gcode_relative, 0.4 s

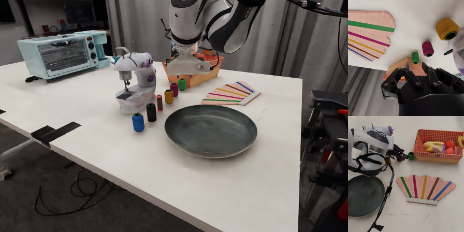R 659 -197 83, 23 -60 -77, 93 38 -1, 50. Camera 390 518 320, 36 -80 -49, -92 -39 -3

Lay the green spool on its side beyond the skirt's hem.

G91 G1 X7.7 Y-15.9 Z-20.6 A0.9 B0.3 C-3.8 S49.4
